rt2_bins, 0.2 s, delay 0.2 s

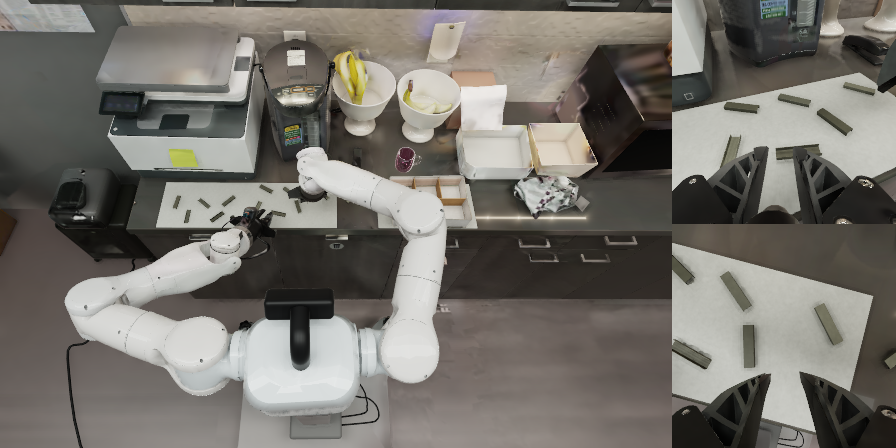R 529 -4 70, 25 7 -96, 25 -97 0, 22. L 488 143 53, 79 -33 -52, -38 -93 2, 20. Camera -158 -44 1167, 48 -3 -88, -3 -100 2

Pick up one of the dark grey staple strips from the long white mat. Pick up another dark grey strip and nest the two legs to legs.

0 130 136 124 128 126 129 193 129 137 126 128 129 128 196
